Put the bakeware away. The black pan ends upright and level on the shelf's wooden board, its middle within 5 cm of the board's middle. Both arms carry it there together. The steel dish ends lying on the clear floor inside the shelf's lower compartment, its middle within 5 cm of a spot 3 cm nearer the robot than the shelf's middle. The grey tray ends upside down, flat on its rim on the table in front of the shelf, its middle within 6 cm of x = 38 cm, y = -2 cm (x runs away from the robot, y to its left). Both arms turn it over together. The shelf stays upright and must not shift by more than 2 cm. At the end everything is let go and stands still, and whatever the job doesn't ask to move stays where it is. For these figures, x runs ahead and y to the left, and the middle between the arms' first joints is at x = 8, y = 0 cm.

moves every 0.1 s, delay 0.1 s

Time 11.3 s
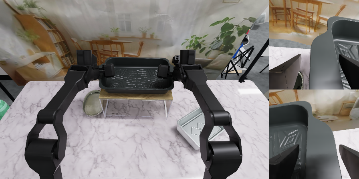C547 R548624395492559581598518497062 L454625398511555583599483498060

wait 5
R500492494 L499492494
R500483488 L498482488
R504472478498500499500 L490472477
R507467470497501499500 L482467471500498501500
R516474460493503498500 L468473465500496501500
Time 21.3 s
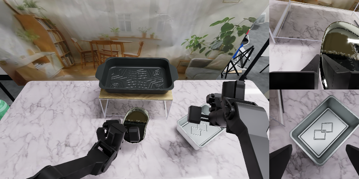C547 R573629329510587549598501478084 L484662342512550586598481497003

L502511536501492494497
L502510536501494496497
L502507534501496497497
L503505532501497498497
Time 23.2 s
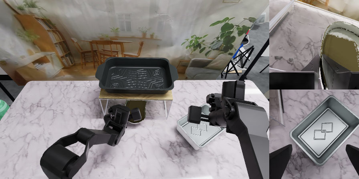C547 R573629329510587549598501478084 L485670367506548587596473508003

L501503500
L500504500
L501505500
L500500500
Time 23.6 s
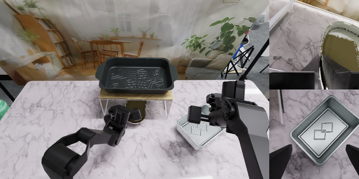C547 R573629329510587549598501478084 L485670367507547588596473508003

L500500500
L499502500
hold
L500502499
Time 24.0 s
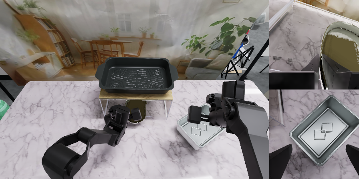C547 R573629329510587549598501478084 L485670367507548588596473508003

L501502499500500500519
L500502500500500500519
L500502499500500500516
hold
hold
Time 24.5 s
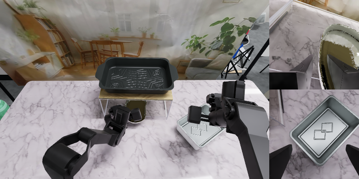C547 R573629329510587549598501478084 L485671367507547588596472507022

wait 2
L499493497
L499485495
L508484485501505503505
L515487477503509506505
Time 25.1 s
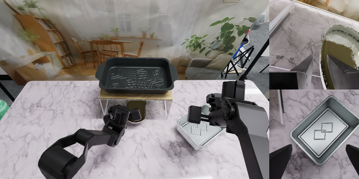C547 R573629329510587549598501478084 L485667364507548587596473507023

L522494470503513508511
L524497468503515509507
L525498468504515509511
L526498467504515510506
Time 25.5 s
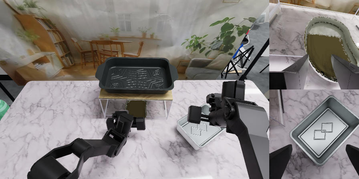C547 R573629329510587549598501478084 L494666352518547586598486487037

L525499469503515509510
L523498470503514509505
L516505479503510506506
L512512486502507503500
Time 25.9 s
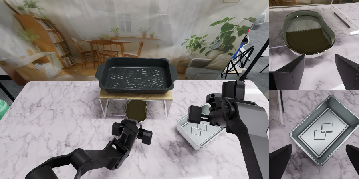C547 R573629329510587549598501478084 L503667340529547584595499468047

L505514494501503501500
L503511499
L501506505
L500500509
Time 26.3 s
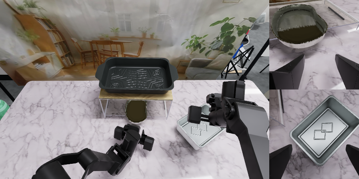C547 R573629329510587549598501479084 L504672339530546583594500466048

L500497515
L501497518
L500497521
L500497522
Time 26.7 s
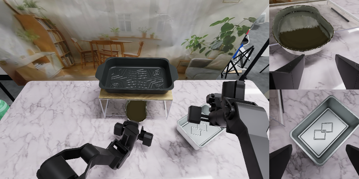C547 R573629329510587549598501478084 L503672345530546583594500466048

L500496522
L500496521
L500497517
L500497515
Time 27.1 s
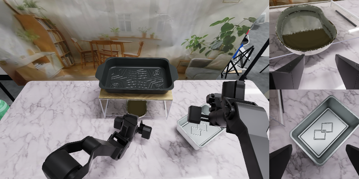C547 R573629329510587549598501478084 L502672354530547583594499466048

L501497511
L501497508501500500500
L501498504
L502498502
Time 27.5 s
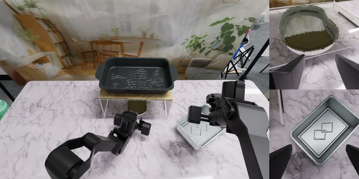C547 R573629328510587549598501479084 L502672357530547583594500466048

L502497501
L502496501
L502497501
L501497501
L501498500
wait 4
R499503500500505503500 L498498494
R499505500500510506500 L497497487
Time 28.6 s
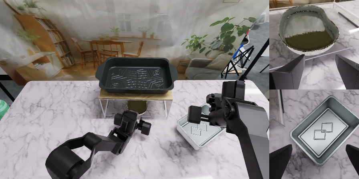C547 R573629329510587549597501477084 L502671357530546584594499466048

R498508500501516510500 L492497477
R498510500501520513500 L489496472499500501500
R498511499502524515493 L485494469495500502500
R498511499502525516493 L483491469492500503500
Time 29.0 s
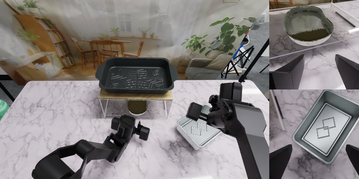C547 R573633328510587548586517452081 L498668347530547583594500466048

R498513499501526516493 L479486472487499504500
R497512499502526516500 L477484475484499505500
R497513499501526516493 L477481477482499505500
R497512499501526516500 L477480478483498505500
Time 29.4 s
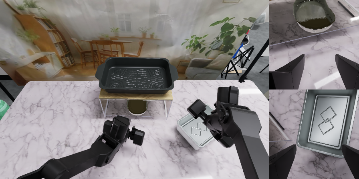C547 R572638328508588547558534426072 L490661337526565572594499467048

R497512499501526516495 L476481477483498504500
R497513498501526515500 L474484477483497503500
R497512498501526515494 L472487476483497503500
R497512498501526515500 L472488475483497503500
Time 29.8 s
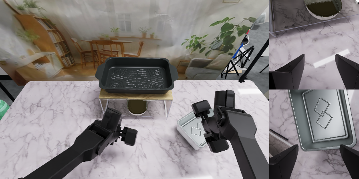C547 R570642327507589545520543412064 L480653328520581556596495472048

R496512498501526516494 L473490477482497501500
R497513497501526515500 L474493478481496501500
R497512497501527515494 L476493479481496499500
R497512497501527515500 L477492479482495499500
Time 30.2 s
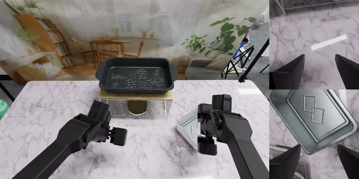C547 R569647326506590544477544413057 L470648319517592535597490479048

R496511497500526515494 L479490477482495498500
R497512497500526515500 L481488476482495497500
R497511497500525514495 L484487477484495496500
R497511497500524513500 L487487477485495495500
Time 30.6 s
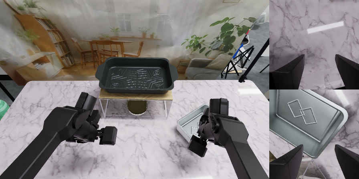C547 R568651325504590542439536429049 L462643310520597515598481490048

R498509497500520511500 L490488480487495496496
R498508497500516509500 L492489483490496496500
R498505498500511506500 L495492488493497497500
R498504499500508504500 L497494492495498498500
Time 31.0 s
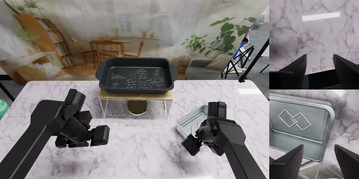C547 R567654324503591542421528446048 L459638304526597502597474499044

R499502499500504502500 L499497496497499499500
L499500498
hold
hold
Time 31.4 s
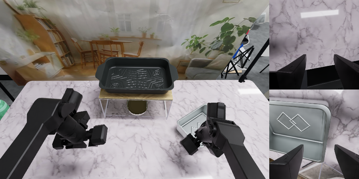C547 R567654324503591542418526449048 L459637303526596501596474500044

hold
R500504500496502498500
R499508500491503496500
R499516501493503496500
R500524501496502498500
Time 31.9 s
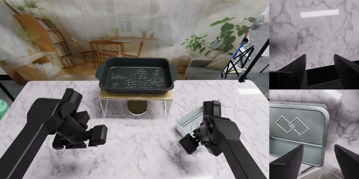C547 R567657324507593536418526449048 L459637303526596500596474500044

R501526500
R501522500
R501516500
R500512501
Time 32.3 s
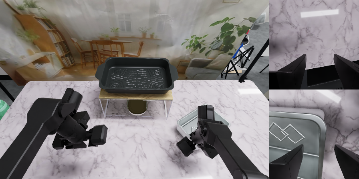C547 R567666324508594533418525449048 L459637303526596500596474500044

R500507500500500500460
R500503500500500500460
R500500500500500500468
R500500500500500500489
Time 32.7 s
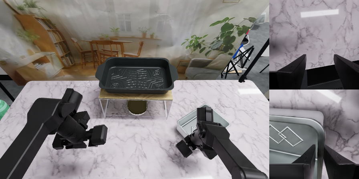C547 R567668324509594533418526449008 L459637303526596500596474500044

hold
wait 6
R500494500
R500488500
R498477495500498500496
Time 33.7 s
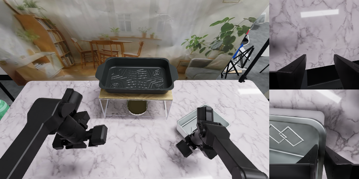C547 R567666324508594533418525449004 L459637303526596500596474500044

R497470490500496500496
R491472476500490500496
R486479463499486500496
R483489455499482500496
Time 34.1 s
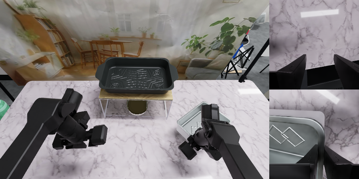C547 R564657317505594533423525442004 L459637303526596500596474500044

R482495453500481500496
R481500457500478499496
R480502461499475498496
R482502471498473498496
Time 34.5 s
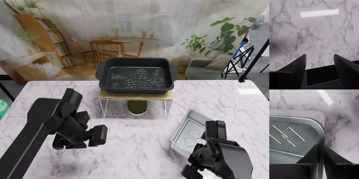C547 R556655297495595531446524419004 L459637303526596500596474500044

R483502479498472498496
R485500489499472498496
R487499493499472497496
R488498499498473497496
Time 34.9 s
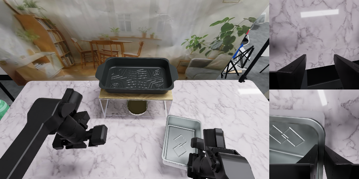C547 R550655291486596525481522404004 L459637303526596500596474500044

R488498502498473498496
R489498505498472498496
R489497507499472499496
R489498508499473499496
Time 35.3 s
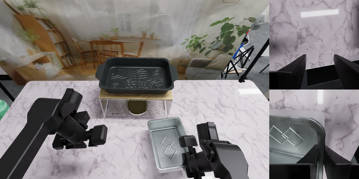C547 R547655292481597516515519403004 L459637303526596500596474500044

R488499507499473499496
R488500508499472499496
R487500508499472500496
R487501508499472501496
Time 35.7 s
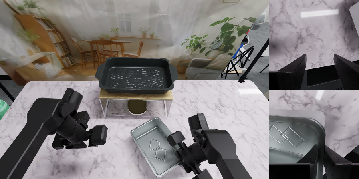C547 R542655295478597506550517415004 L459637303526596500596474500044

R487501507499472501496
R486502507500472502496 L505503500498501500500
R486502507500473502496 L509506501496501500500
R486503507500473503496 L514509501494502499500
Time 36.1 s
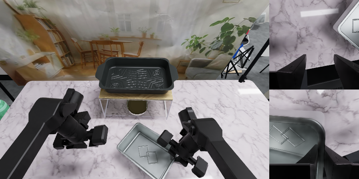C547 R536656298475597494581518444004 L460638303526596497596474500044

R485504507499473503496 L518511502493502499500
R485505506499472504496 L521514500491502500500
R485505506500473504496 L523515499490503500500
R486508506500476505496 L521518499489503500500
